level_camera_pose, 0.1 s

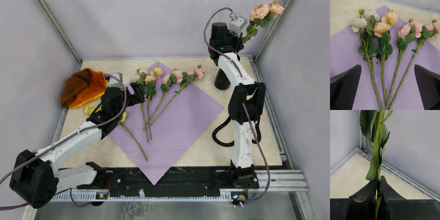R 354 597 690, 86 14 49, 51 -20 -84, 5. L -167 657 471, 18 28 94, 94 -32 -8, 88. Camera 851, -3 87 49, 100 3 0
R589649422586514549551480416005 L458664368518528594594468492088

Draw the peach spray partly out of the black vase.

R588649422585513551553480417000 L459663368518526595594469490088
